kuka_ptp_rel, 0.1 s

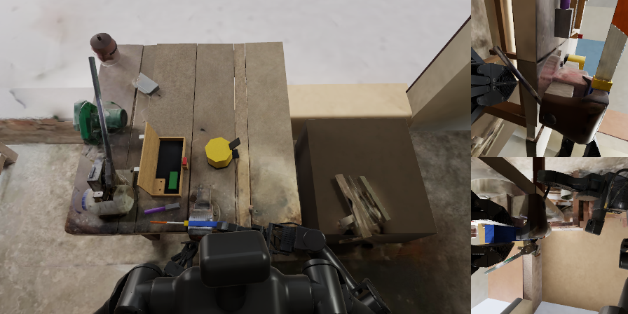R joints 16 -38 18 -120 69 -46 -6, 231 44 148, 22 98 0, 1 0 100, 28. L joints 36 48 -42 -93 24 -55 11, 201 153 -2, 85 -50 -15, -46 -86 23, 0. Camera 17 -13 1265, 41 0 -91, -1 -100 0

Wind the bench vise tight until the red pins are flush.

R: GRIP(0.0)
L: PTP_REL {A1 0.27, A2 0.06, A3 0.25, A4 -0.08, A5 0.02, A6 -0.37, A7 0.26}
